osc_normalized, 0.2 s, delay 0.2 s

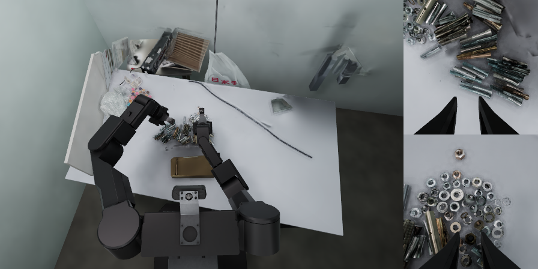R 546 -43 40, 59 0 -81, 1 -100 0, 25. L 545 156 99, 5 -27 -96, -84 51 -18, 25. Camera -5 -43 1144, 41 1 -91, -3 -100 -2

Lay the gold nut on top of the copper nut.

[-0.001, 0.002, -0.001, 0.003, 0.001, -0.003, 0.52, 0.053, -0.024, -0.013, 0.121, -0.065, -0.322, 0.52]
